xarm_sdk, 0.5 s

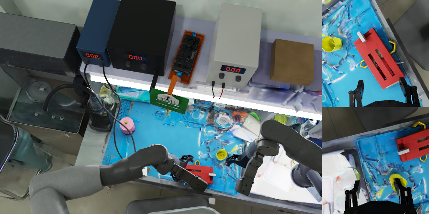R 265 -255 148, -14 13 -98, 45 89 5, 68. L 280 -62 121, -1 -39 -92, -74 63 -26, 71. Camera 127 42 1163, 37 -3 -93, -8 -100 0
right.set_servo_cartesian([264.9, -255.1, 148.1, 177.1, -10.5, 153.9])
right.set_gripper_position(795)
left.set_servo_cartesian([280.0, -62.3, 121.1, -164.4, -16.9, -135.0])
left.set_gripper_position(834)

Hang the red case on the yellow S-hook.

right.set_servo_cartesian([265.4, -255.8, 148.3, 177.1, -10.4, 153.8])
right.set_gripper_position(811)
left.set_servo_cartesian([278.8, -40.8, 106.8, -179.9, -19.9, -100.9])
left.set_gripper_position(847)
